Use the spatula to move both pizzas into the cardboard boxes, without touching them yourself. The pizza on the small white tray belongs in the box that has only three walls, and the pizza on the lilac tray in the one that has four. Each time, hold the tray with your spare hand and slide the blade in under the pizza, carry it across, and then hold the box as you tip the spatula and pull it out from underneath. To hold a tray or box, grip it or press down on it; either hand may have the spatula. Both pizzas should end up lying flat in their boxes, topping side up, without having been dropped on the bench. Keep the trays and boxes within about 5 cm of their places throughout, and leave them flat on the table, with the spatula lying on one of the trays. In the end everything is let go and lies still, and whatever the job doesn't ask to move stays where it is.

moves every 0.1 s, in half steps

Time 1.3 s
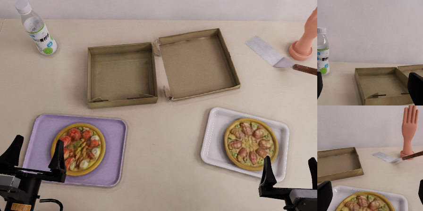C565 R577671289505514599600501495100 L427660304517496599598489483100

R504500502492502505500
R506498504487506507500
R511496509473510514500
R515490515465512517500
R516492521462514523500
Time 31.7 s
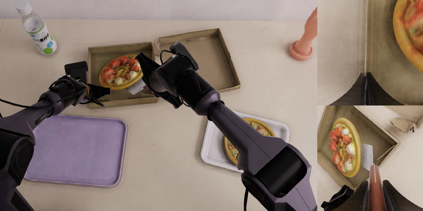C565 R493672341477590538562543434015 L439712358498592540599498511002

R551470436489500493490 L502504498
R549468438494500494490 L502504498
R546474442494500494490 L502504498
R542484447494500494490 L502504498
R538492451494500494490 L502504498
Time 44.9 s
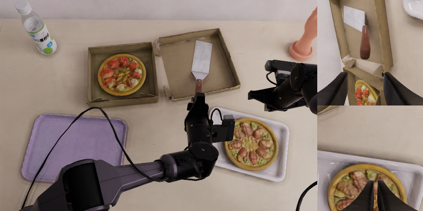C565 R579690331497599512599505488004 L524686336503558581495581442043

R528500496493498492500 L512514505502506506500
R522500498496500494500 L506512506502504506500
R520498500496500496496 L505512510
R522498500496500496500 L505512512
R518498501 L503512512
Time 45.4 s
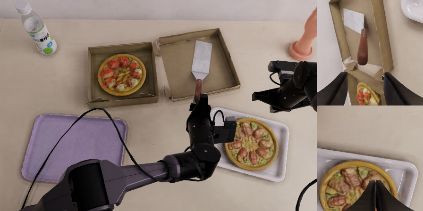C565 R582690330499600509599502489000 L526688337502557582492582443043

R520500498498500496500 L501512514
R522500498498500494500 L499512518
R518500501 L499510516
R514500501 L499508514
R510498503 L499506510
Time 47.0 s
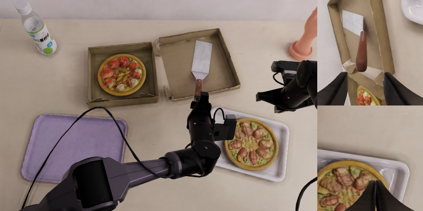C565 R586690330501600507599499490000 L527690340503557582491582443043

L508522554498490504500
L507530564498488506500
L503536562498488506500
L503540558498488506500
L502532546498490506500
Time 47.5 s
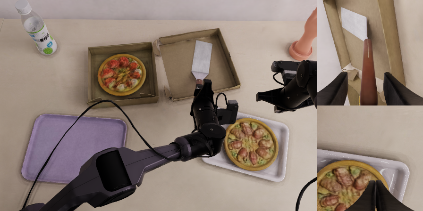C565 R586690330501600507599499490000 L529697353496557582491582443043

L499526534498490504500
L498516522498492502500
L497512514498494502500
L496506506498496500460
L494502502498496500460
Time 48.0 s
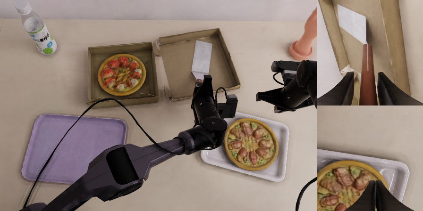C565 R586690330501600507599499490000 L529701358493556582490582443029

L496500498498496500471
L496498498498496500485
L496498498498496500485
L496498498500496498485
L496498498
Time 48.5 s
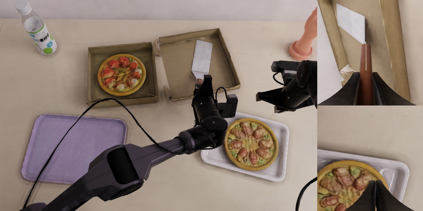C565 R586690330501600507599499490000 L529701358492557582491581443016

L496500498
L496478494502498496490
L497458490503498492490
L499432484505500490490
L500408478507502485490
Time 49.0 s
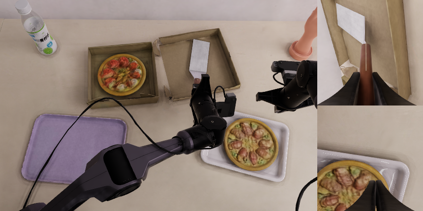C565 R586690330501600507599499490000 L528699357491557581493581442016

L506410477507504483490
L498414468499514492490
L489420459490526501490
L480428449483536507490
L482432447481542508490
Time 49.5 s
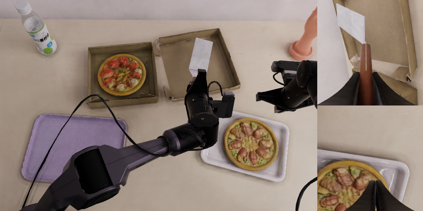C565 R586690330501600507599499490000 L523682350499563578487577438016

L478438448483544507490
L474444446485544507490
L472448446488542505490
L472450444490542503490
L471450442492542499490
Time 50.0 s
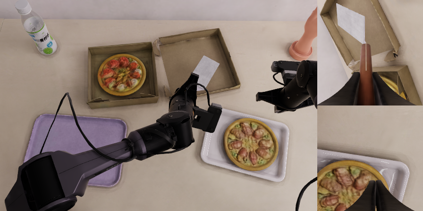C565 R586690330502600507599499490000 L516674339512572568466568434016

L471452442494542496490
R488504503498492500500 L473454440498542494490
R478506506498484500500 L473454440500542494490
R459510511498470498500 L473456440503540492490
R441512515498458498500 L471458440503540490490
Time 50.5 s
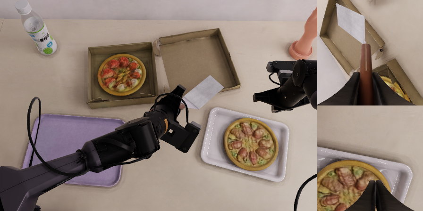C565 R583691331501600506600499498000 L506667325529576558448563443016

R431516515498450498500 L471466438505540490490
R429516516498448496500 L473472436507542489490
R429516514498446496500 L475488436507542491490
R427516512496446498500 L479500435507544491490
R428518508496446498500 L483514439508542493490
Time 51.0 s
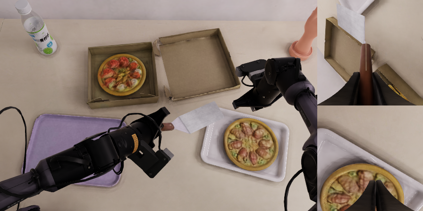C565 R570695334501600504595498532000 L498667311543576548434563459016

R428518506496448498500 L488522445508540493490
R426518500498448498500 L490524453508534495490
R426518500498448498500 L493522460508530495490
R430518497498452498500 L506506477506528500490
R436520497498454498500 L519492492506526506490
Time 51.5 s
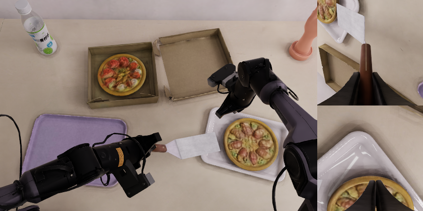C565 R557699335502600501578498562000 L494675302549579537423559476016

R452524498498466498500 L529476506505520508490
R466530501500476500500 L531472516503512510490
R478530502500486500500 L527474518501508508490
R486530505502490500500 L525476516500506506490
R490528501502494500500 L523478514500506506490
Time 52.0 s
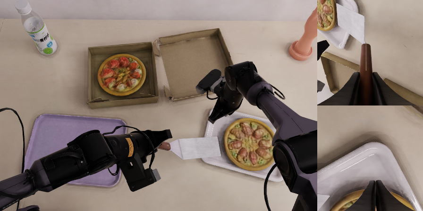C565 R552703335502600499570499571000 L497672303545583533417552483016

R494526498 L523480512498504506490
R494526496 L521482512498504504490
R494524496 L519484511500504504490
R496524496 L519484511500504504490
R496524496 L521482510500504504490
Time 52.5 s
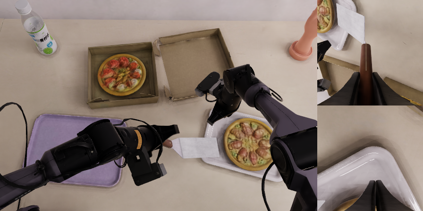C565 R552708336502600500570498572000 L499670305539587530412545483016

R496520496 L517484511
R496514496 L513488509
R496508496 L511492507
R496506496 L510492505504502496490
R496506494 L512492505504502496490
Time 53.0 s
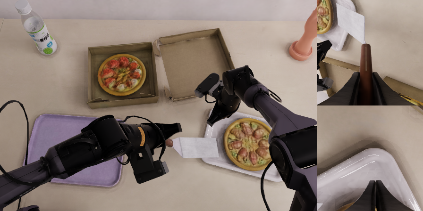C565 R552709336502600500570498572000 L500669306537588529411543484016

R496506496 L510492505504502496490
R498502498 L508492505
R498500500 L506494504
L504496502
hold
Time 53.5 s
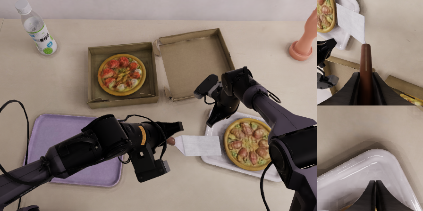C565 R551710335502600500569498572000 L501668306539587530412545485016

hold
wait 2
R500510500
R498520500
R498526500 L504508502
R498526500 L506516504498502504490
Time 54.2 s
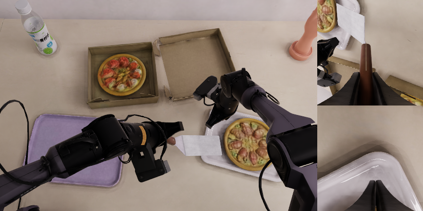C565 R551713335502600500569498573000 L502668307539587530412545485016

R498524500 L508524505498504506490
R500520500 L510526505496504506490
R500520498498500500500 L508524505496504506490
R502518496 L510520503498504504490
R502518494496500500500 L504518500500500500490
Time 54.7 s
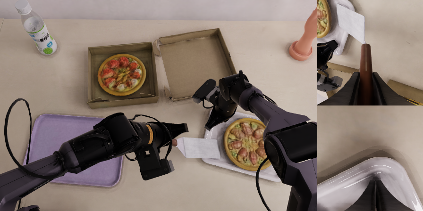C565 R551716335502600500568499573000 L504673308536589528410541488016

R502518494496500500500 L502516494500498494490
R502514494 L495522490499496492490
R500512494 L491524487499494492490
R500512494 L487528485497492490490
R500512494 L487528483497492488490
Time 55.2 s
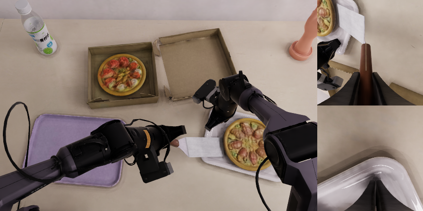C565 R551717335502600500568499573000 L504676307542586530413547486016

R500512494 L488532481499492486490
R500514496 L488536479499492486490
R502512494 L494540480501492482490
R502512494 L500544480500494480490
R500514494 L515548483502496480490
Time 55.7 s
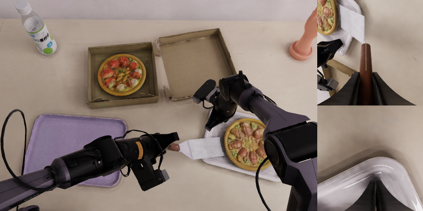C565 R551717335502600500568499573000 L503683305551579534421559482016

R500514494 L525550486502498478490
R500512494 L544548493502500478490
R500512494 L558548499504502480490
R500512494 L566542501503502482490
R500512494 L570538503501504484490
